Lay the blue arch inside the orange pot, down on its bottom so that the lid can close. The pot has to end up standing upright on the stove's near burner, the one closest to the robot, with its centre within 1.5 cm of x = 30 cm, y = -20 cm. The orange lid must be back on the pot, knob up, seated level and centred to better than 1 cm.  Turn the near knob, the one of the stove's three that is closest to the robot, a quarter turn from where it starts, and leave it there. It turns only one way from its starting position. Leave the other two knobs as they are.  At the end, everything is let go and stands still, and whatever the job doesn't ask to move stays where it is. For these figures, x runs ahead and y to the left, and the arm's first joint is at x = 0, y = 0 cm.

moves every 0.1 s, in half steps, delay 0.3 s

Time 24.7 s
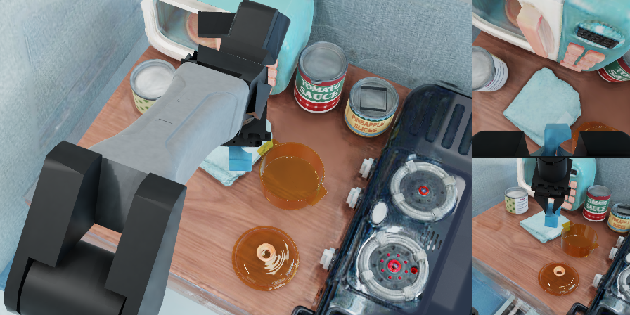C564 R505700351500590544600502497013

R546468502513492496490
R534480502508492497490
R530488502508492499490
R526496503506496499490
R515498506506496497490
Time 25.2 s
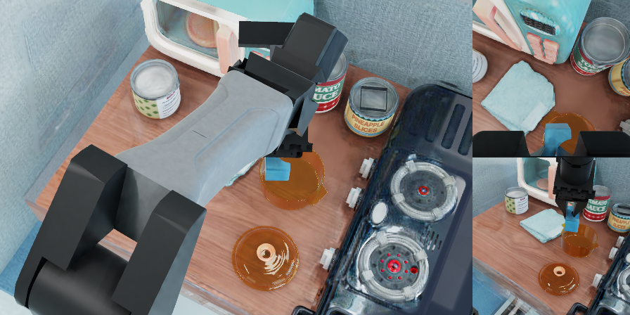C564 R515698347499589546600502499013

R509500511508496497490
R507502511508496497490
R509506509508498497490
R509512507506498497490
R507514507506498497490
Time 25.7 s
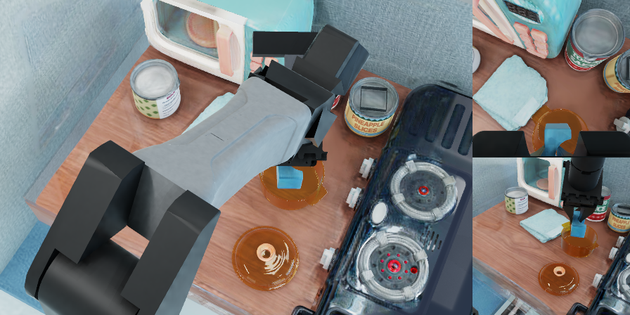C564 R519699345498589546600503500013

R507510511508498497490
R504502513508498497490
R504498515509498495490
R504496515509498495490
R504496515509500495490
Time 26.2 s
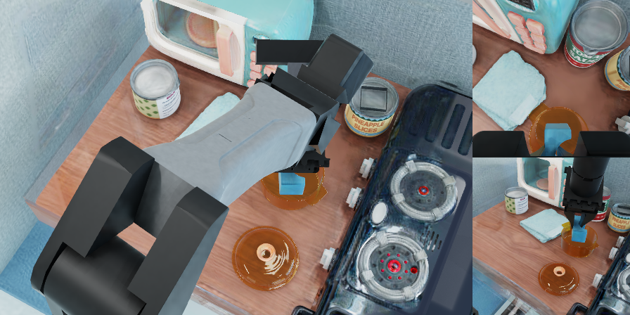C564 R519702344497589545600503500013

R504496513509500495490
R503494510506500497490
R501492510506500497490
R501490508
R499492506
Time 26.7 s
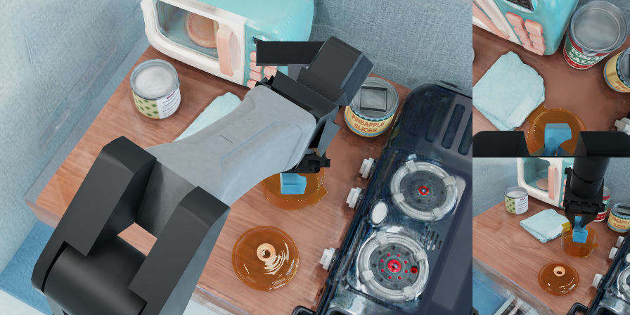C564 R520703345498589546600502500013

R498492502
R498492502
R498492500
R498492500
R500492498
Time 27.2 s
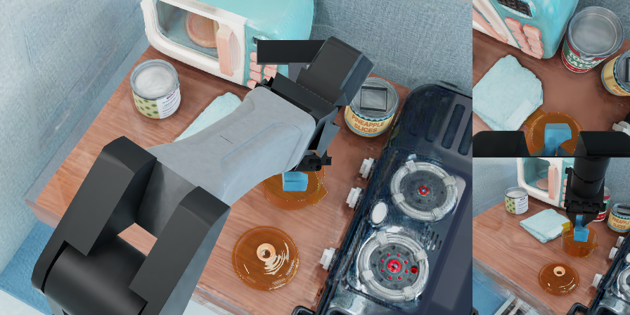C564 R520703346499588548600501501012

R500494500
hold
hold
hold
R498514498
R498524498
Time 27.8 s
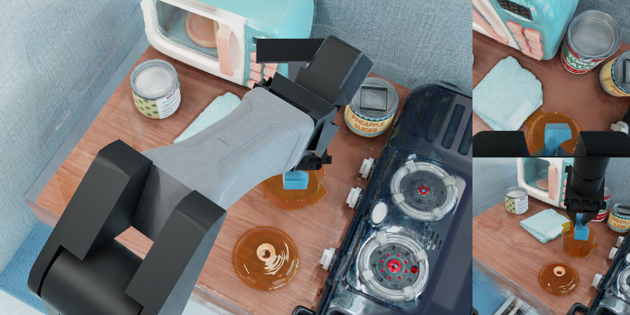C564 R520702346499587549600500501012

R498536498
R502540502
R505536507
R505536507
R503538506
R502542502
R502546502
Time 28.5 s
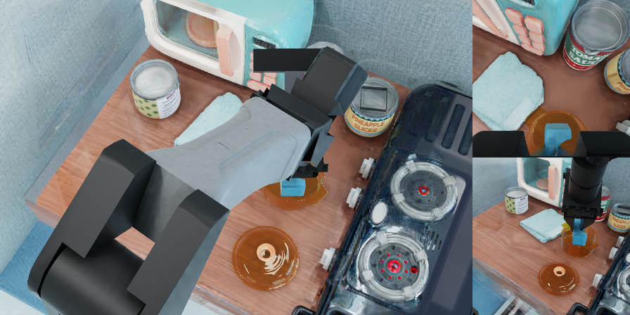C564 R520705346500587550600500501012

R500546500496500503490
R500542500
R500536500
R500530502
R500526500
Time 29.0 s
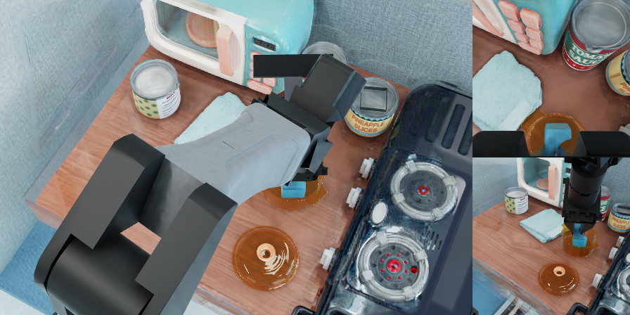C564 R520709346500587550600499501012

R500526500
R498528498496500503490
R498528498496500503490
R498522498496500503490
R498512498
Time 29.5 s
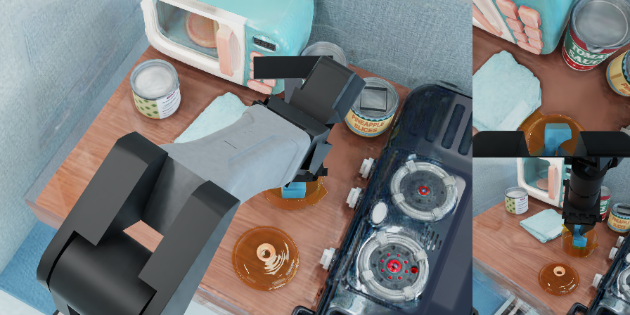C564 R520709346500586550600499501012

hold
hold
hold
R502500500500500500514
R502500500500500500511
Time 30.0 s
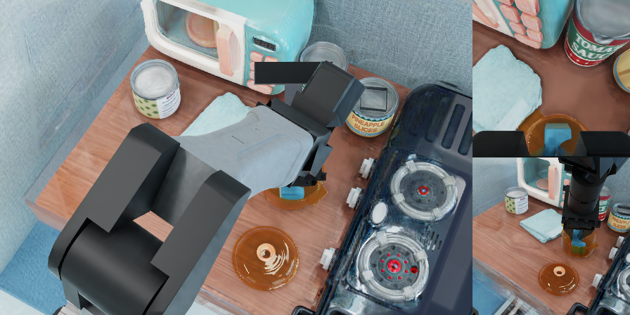C564 R520712346499587548600501501012

R500500502500500500510
R500500502500500500495
hold
hold
hold
R503478504
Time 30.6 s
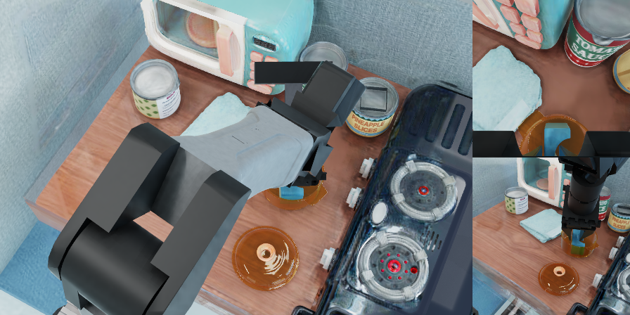C564 R520712346499587549600501501021

R505456507
R503436508
R501422508
R484434498496500499500
R466448486492500501500
R466460484490500501500
R468472482490502499500
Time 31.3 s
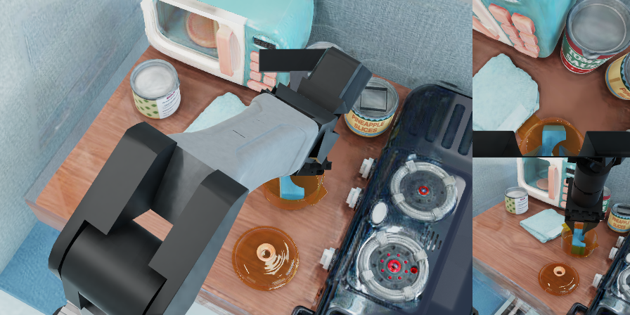C564 R521707348499587549600501500021

R478476481490504497500
R482476482493504493500
R482480480493502493500
R483482478493502493500
R481488471491504495500
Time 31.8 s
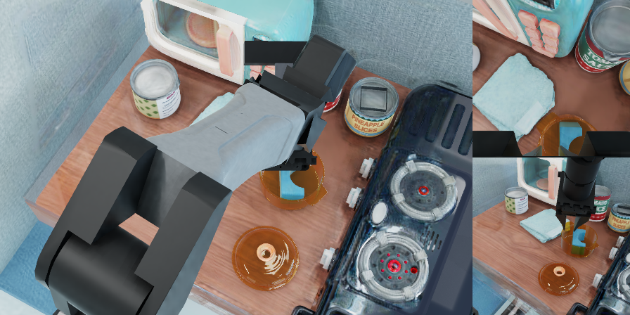C564 R515706347496589545600504502021

R480492469489504495500
R481490471489504495500
R487488474491502495500
R493486475493502495500
R495486475495504495500
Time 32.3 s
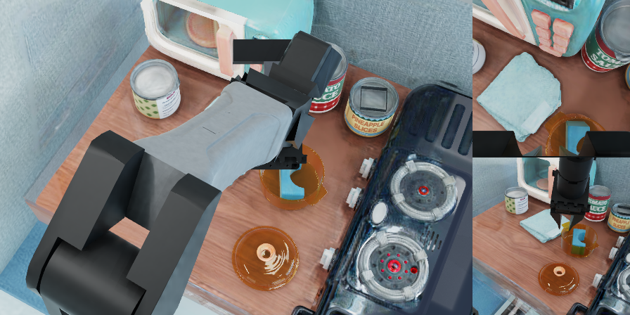C564 R512706347496590543600503502021

R497484477495504495500
R497484477495502495500
R498486484497502496500
R498494488
R495502491
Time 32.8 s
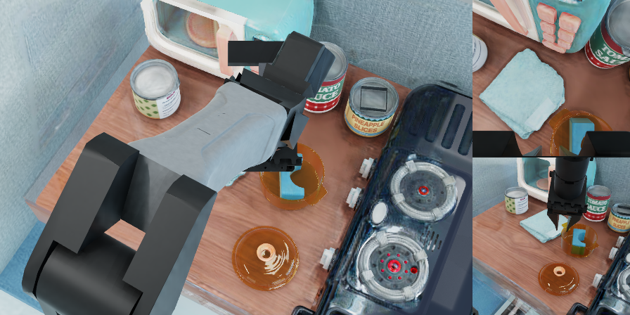C564 R512705345498591542600502501021

R497504496
hold
hold
hold
R503512506
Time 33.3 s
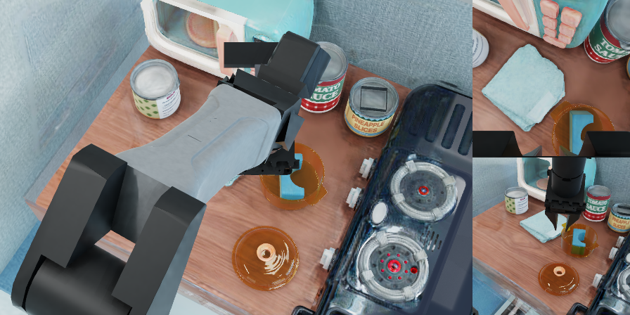C564 R511704344499591541600501501021

R503522508
R505528511
R506532513
R510532519
R510536519
R510536519
R510536519
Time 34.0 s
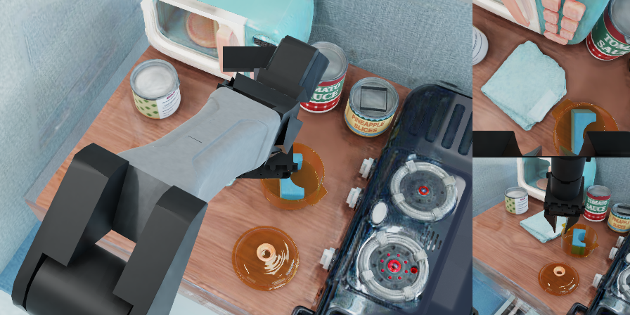C564 R511706343498592540600502500021

R508530519
R508526517
R506520515
R506520513
R506520513
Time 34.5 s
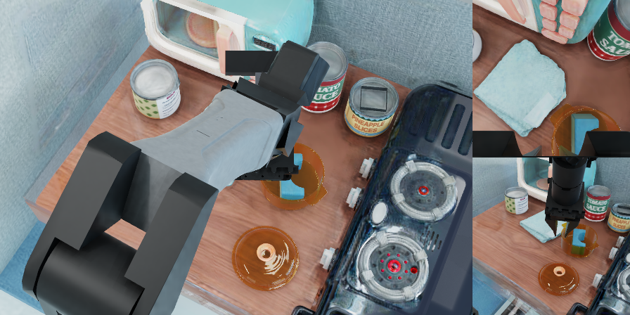C564 R511709344498592540600502500021

R506520513
R505516509
R503508506
R503500504
hold
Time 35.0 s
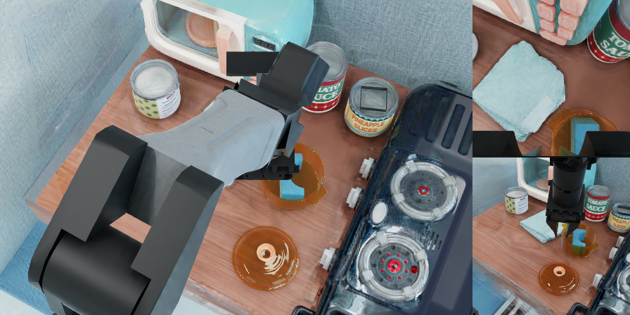C564 R512711345498592540600502500021

hold
hold
R500500500498500500479
R500500500498500500479
R500500500498500500490
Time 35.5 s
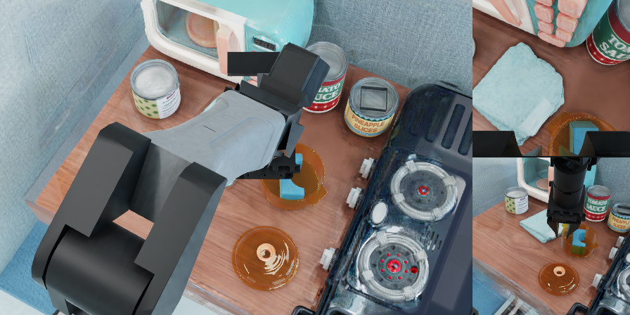C564 R512711346499591541600501500021

hold
hold
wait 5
R500472500
R500448502
R501414504
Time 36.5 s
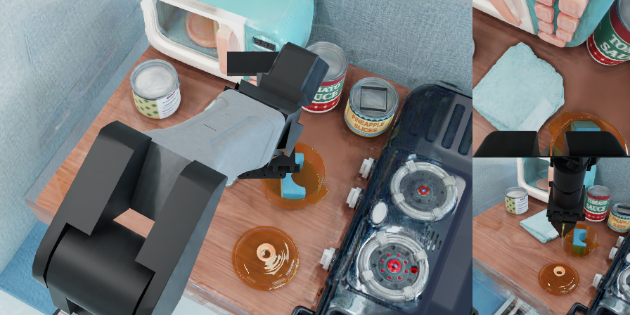C564 R512711346499591541600501501002

R505386505
R513390492504502499498
R519400474506506499498
R535432446504514499498
R554454428502522500498
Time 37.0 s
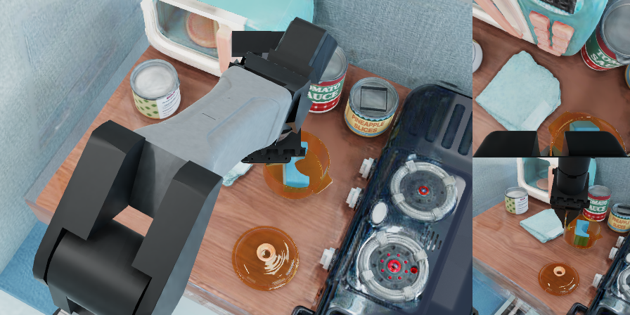C564 R513701348498592539600502500002

R552466438502520498498
R550470440504516497498
R550474438506514497498
R557474431507518495498
R542476443506512497498
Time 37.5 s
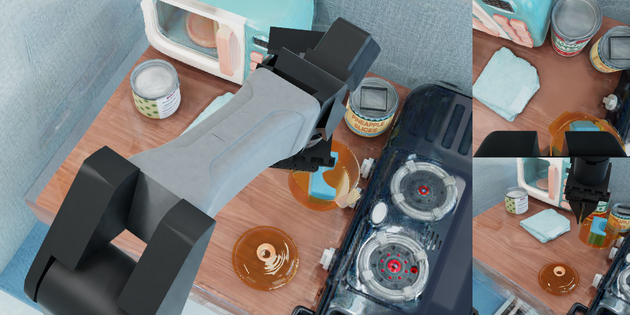C564 R522695339502593537599503487002

R535482444506510497498
R536484442506512499498
R540484439506514499498
R533484446506512499498
R523486459506508499498
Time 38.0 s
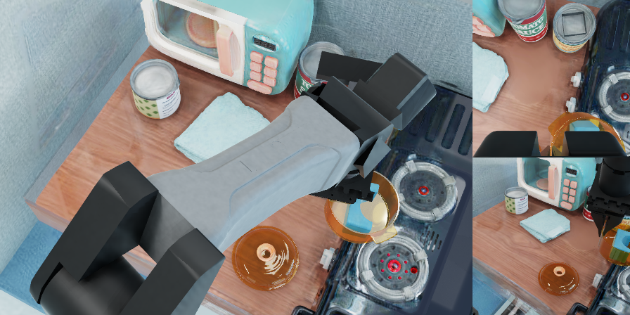C564 R533694329509593537597501474002

R516490468508504499498
R516492470508504499498
R514492472508504499498
R507500481508502499498
R499506490508498499498
